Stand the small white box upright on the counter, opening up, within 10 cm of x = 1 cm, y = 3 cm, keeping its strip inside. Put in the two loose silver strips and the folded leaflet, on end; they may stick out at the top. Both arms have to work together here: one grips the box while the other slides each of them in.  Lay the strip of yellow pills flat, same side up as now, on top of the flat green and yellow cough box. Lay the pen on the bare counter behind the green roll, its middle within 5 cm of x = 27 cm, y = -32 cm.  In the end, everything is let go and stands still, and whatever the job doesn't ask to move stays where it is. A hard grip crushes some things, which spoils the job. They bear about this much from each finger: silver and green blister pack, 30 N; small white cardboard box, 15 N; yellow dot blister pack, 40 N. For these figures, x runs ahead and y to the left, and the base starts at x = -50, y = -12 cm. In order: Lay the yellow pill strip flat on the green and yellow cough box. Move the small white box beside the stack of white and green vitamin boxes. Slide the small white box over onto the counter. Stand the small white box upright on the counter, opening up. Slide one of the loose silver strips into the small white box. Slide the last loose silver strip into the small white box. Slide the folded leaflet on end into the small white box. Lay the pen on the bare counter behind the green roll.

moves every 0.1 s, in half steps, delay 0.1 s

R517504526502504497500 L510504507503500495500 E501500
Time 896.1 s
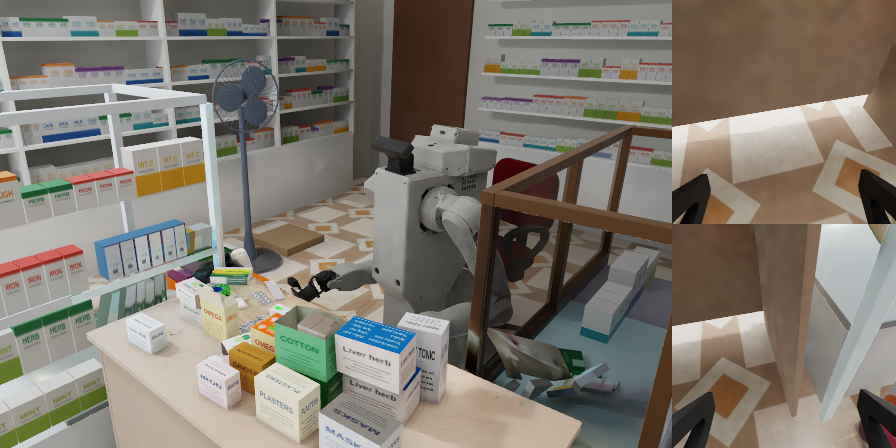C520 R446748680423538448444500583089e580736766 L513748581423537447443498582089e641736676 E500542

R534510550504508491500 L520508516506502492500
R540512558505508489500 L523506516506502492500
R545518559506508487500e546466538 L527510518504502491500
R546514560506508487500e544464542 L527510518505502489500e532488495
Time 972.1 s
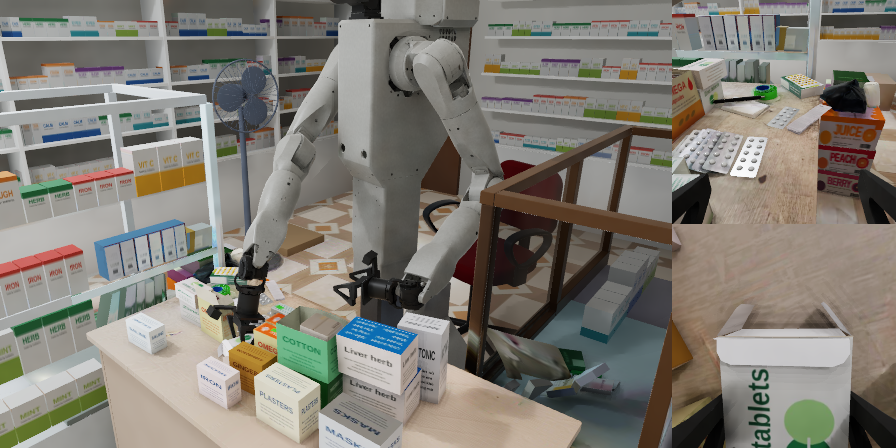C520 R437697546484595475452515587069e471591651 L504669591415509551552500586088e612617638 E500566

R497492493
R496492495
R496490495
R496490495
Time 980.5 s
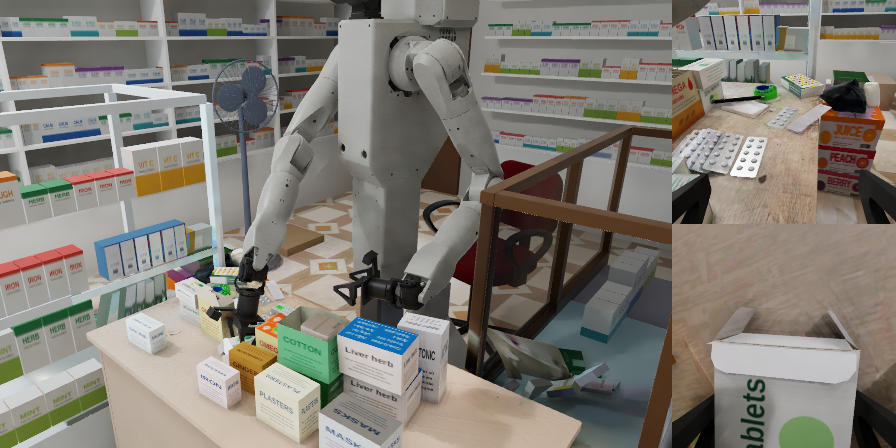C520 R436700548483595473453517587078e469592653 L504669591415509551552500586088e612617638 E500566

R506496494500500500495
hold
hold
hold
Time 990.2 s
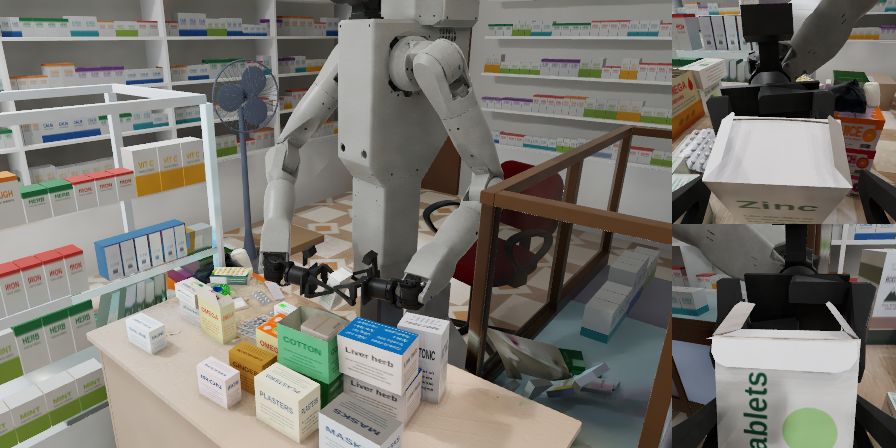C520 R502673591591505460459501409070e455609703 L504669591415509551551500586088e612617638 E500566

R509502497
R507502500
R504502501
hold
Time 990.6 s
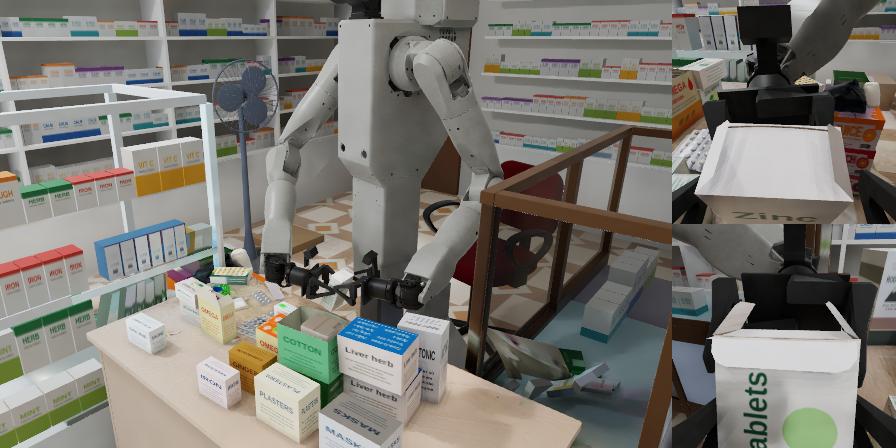C520 R503673590591505460459501409070e456609702 L504669591415509551551500586088e612617638 E500566

hold
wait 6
L497496501496502502495
L493492500491506503495
L493492500492504502495
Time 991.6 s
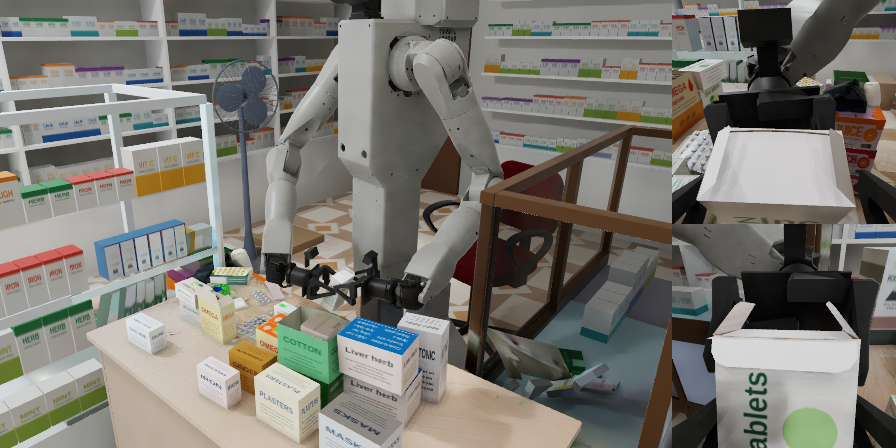C520 R503674591591505460459501409070e456609702 L504669591415509552552502585086e612617638 E500566

L495492497497502501495
L497494498499502502495
L497496498499500502495
L497498498498500499495
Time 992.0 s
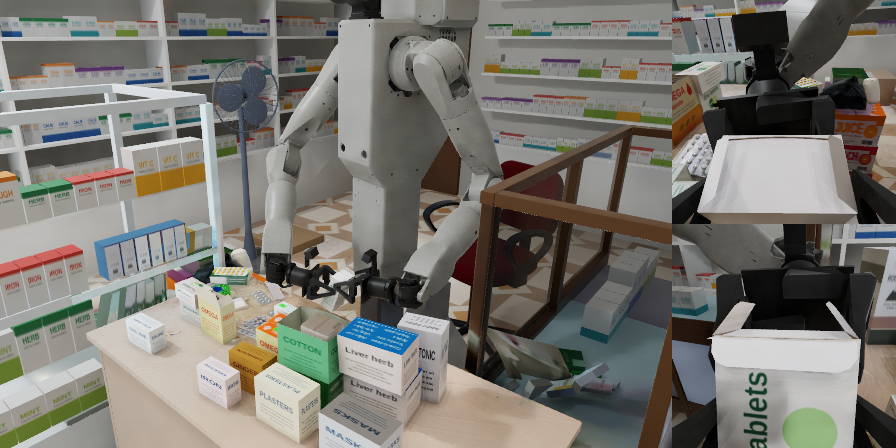C520 R503674591591505460459501409070e456609702 L503668591415509552553504585078e612617638 E500566

L498498499500500500495
L499498497500502500495
L498496499500500500495
L498496499500500500495
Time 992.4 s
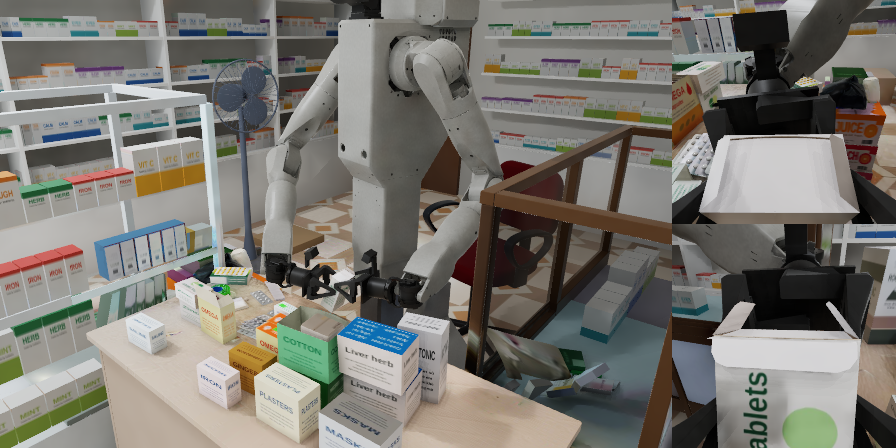C520 R503674591591505460460501409070e456609702 L503668591415510552553504585072e612618637 E500566

R500496500 L500498500500500500495
R498496499
hold
hold
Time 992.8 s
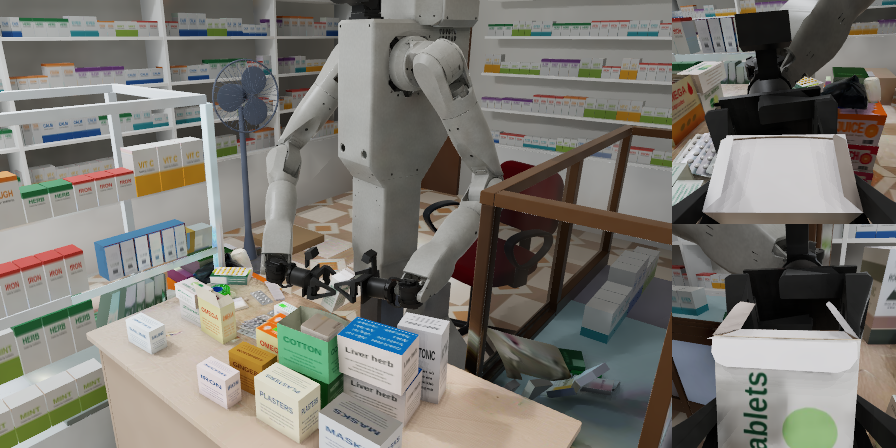C520 R503674590591505459459501409070e456609702 L503668590416510553553504585069e612618637 E500566

R498496499 L498496499500502500507
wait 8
R502498501500498500514
R502498501500498500511
R500498500500500500507
hold
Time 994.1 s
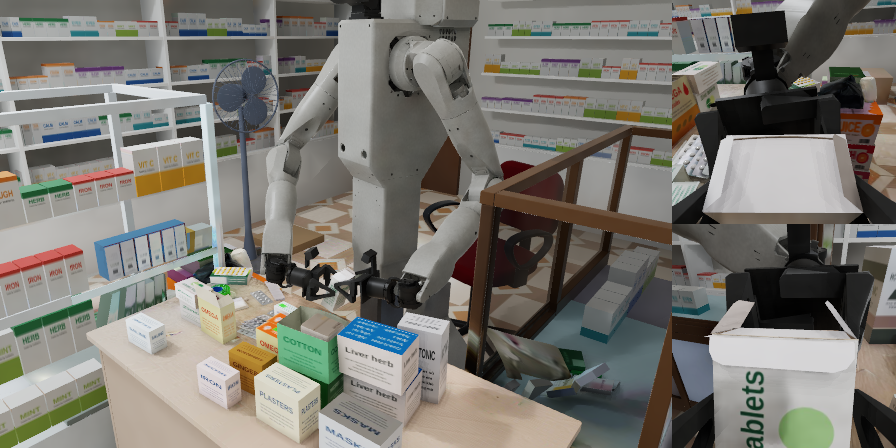C520 R503674591592506460460502408081e456609702 L503668591416510554554504584069e612618637 E500566

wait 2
R485490509501500503500
R473484516
R467482517499502504500
R463488516501504506500
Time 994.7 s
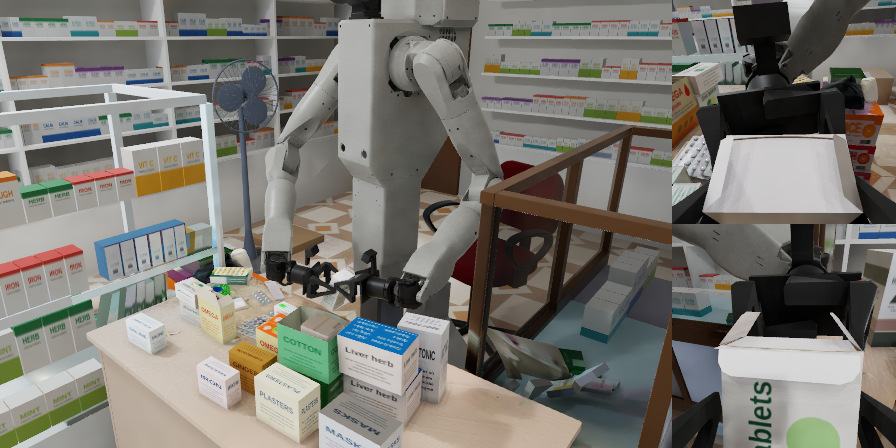C520 R503672592592506461460502408081e455609704 L503668591416509553554505584069e612618637 E500566

R474494514
R483492511501502506500
R487492506503502507500
R488486504501502506500
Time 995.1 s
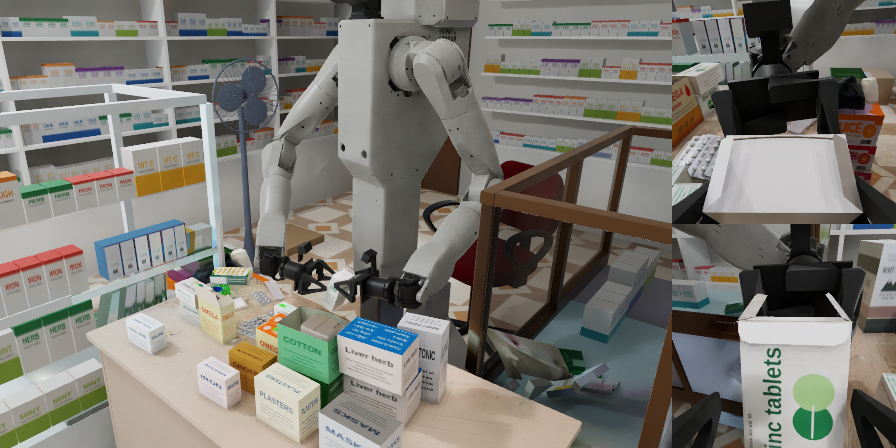C520 R497672595590510458458502409081e451607708 L503668591416509553554505584069e612618637 E500566

R482488505500502507500
R486490507502502508500
R483494511503504507500
R488496507
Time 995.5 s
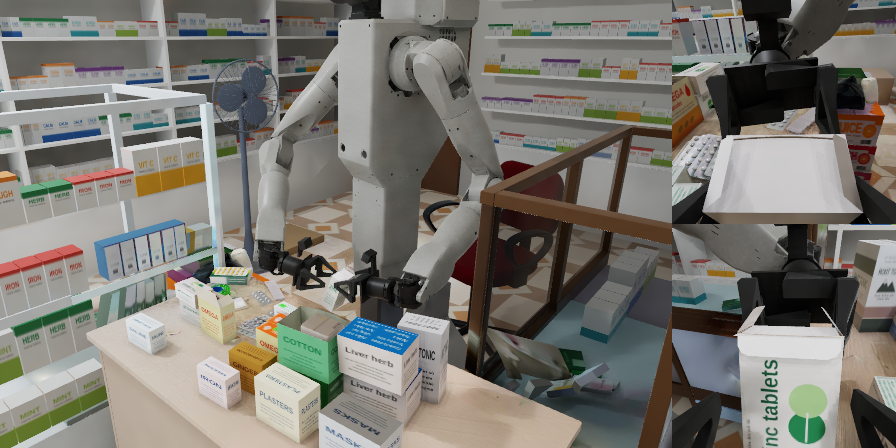C520 R496669595589514457457501410081e448605711 L503668591416509553554505584069e612618637 E500566

R495498504
hold
hold
hold
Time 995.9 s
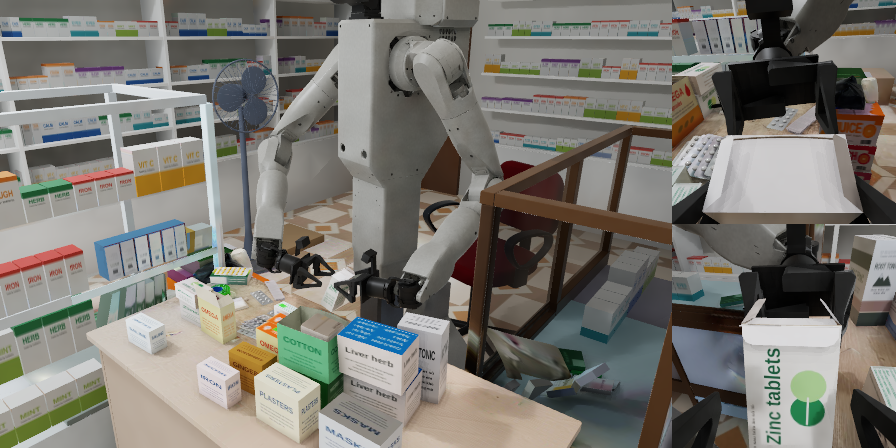C520 R494670597589515456456501410081e446604713 L503668591416509553554504584069e612618637 E500566

hold
hold
R500496500
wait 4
R503490495506506513494
R508482491511514527494
R514468493510514525488
R504474498507512522488
R502490501506506513488
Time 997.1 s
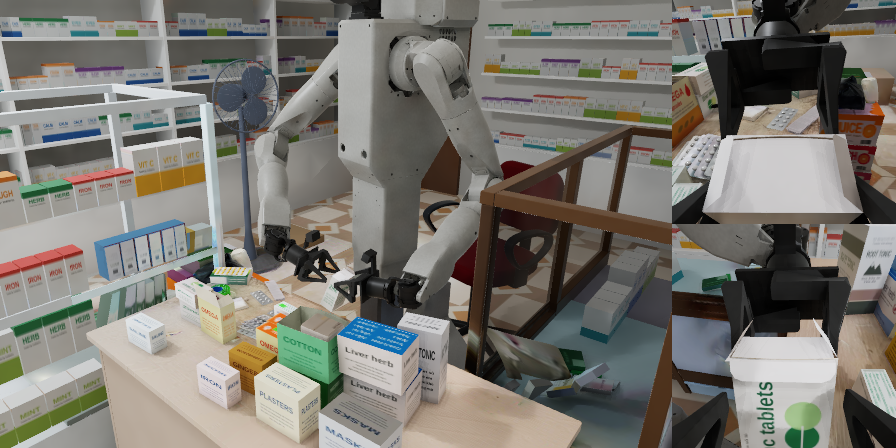C520 R497666593580532450447499415065e443601717 L503668591416509553554504584069e612618637 E500566

R506496502501502506488
R503500499501502503488e508504505
R500500500502500501488e508504505
R502498501501500498488
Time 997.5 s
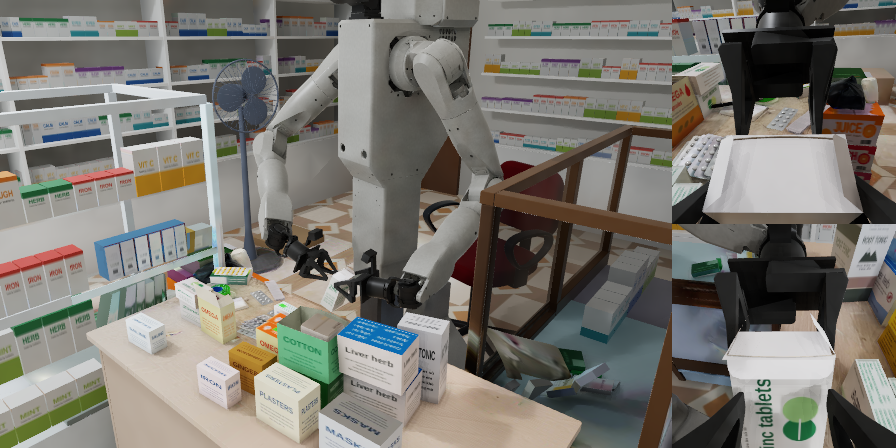C520 R497666594578536449446498416049e442600719 L503668591416509553554504584069e612618637 E500566

R505500503501500498488
R503500502501500498488
R502498501501500498488
R500498500498500499488
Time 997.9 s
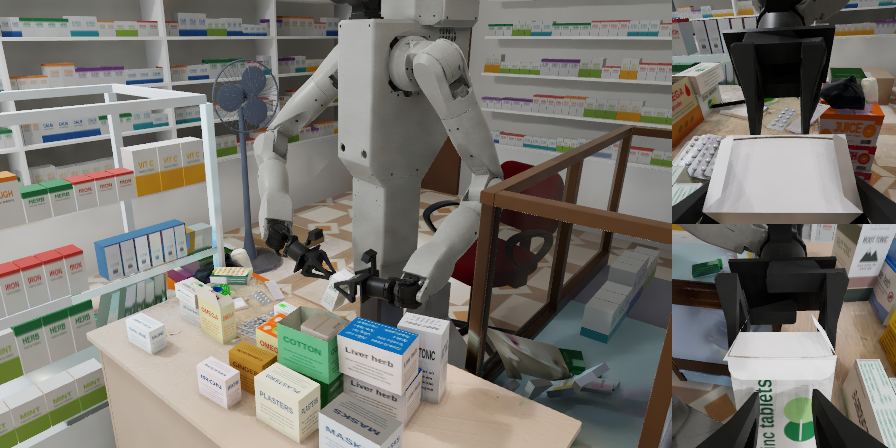C520 R497666594578536450446498416030e442601719 L503668591416509553554504584069e612618637 E500566

R502498501498500499488
R502498501501500498488
R502496501501500498490
R502496501500500500492
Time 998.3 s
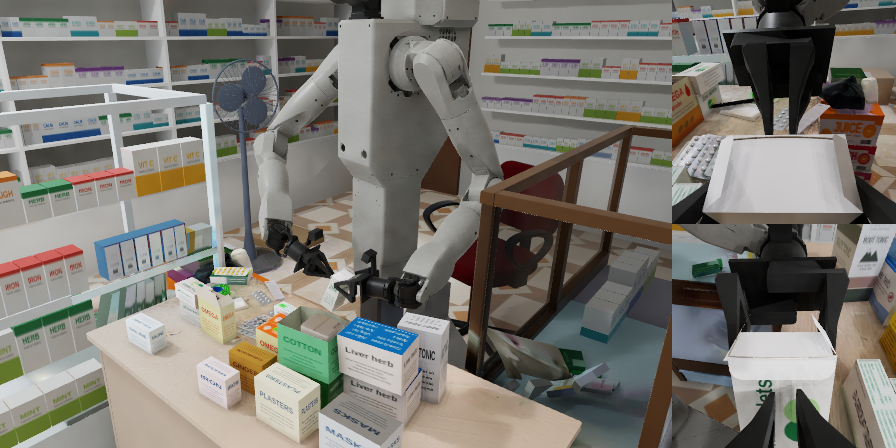C520 R497666594578536450446498416008e442601719 L503668591416509553554504584069e612618637 E500566

R502498501500500500494
R499498502
hold
hold
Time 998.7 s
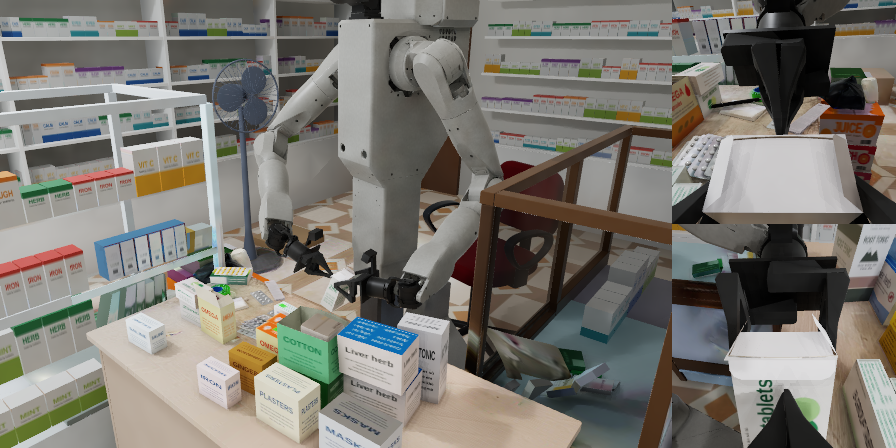C520 R497666594578536450446498416000e442601719 L503668591416509553554504584069e612618637 E500566

hold
R504502498500504500500
R508508495499506502500
R512502496
R514494500499502502500
R511482498
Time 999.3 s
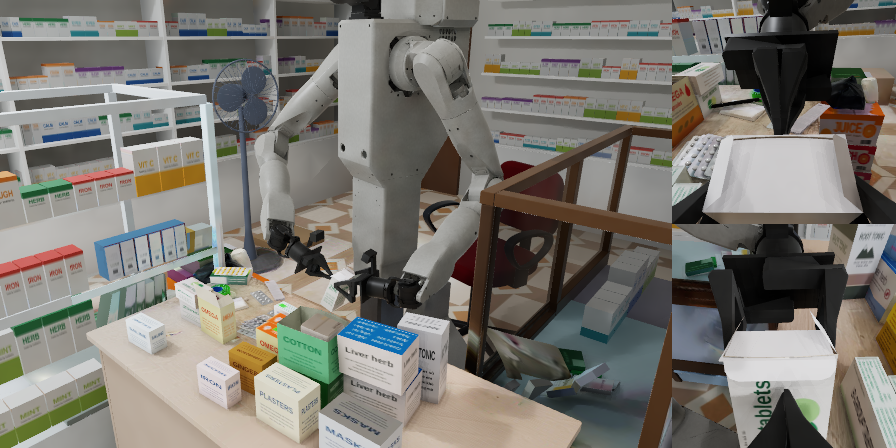C520 R498667593576537447444497417000e443602720 L503668591416509553554504584069e612618637 E500566

R511474498
R507474497
R504472498
R504470493
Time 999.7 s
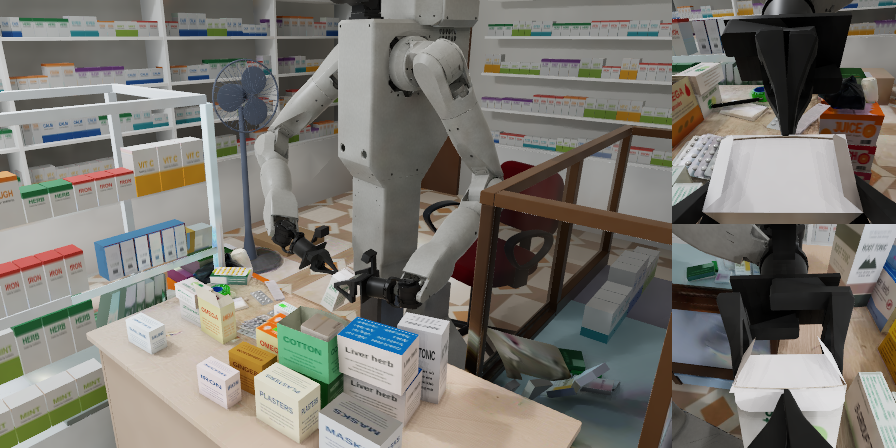C520 R501663593577537447444497417000e443601720 L503668591416509553554504584069e612618637 E500566

R503470492
R508476488501502503500
R513480487
R519486486502500501500
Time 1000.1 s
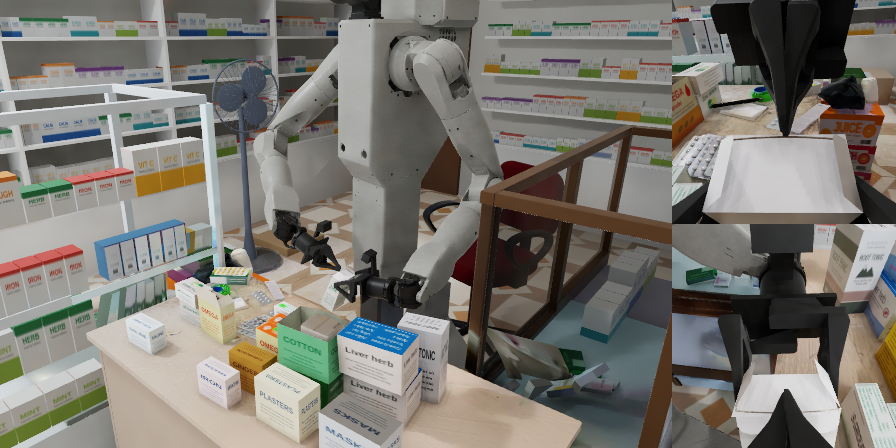C520 R503659591576538447444497418000e442601720 L503668591416509553554504584069e612618637 E500566

R520490484503500502500
R522494481
R526496479
R525502483
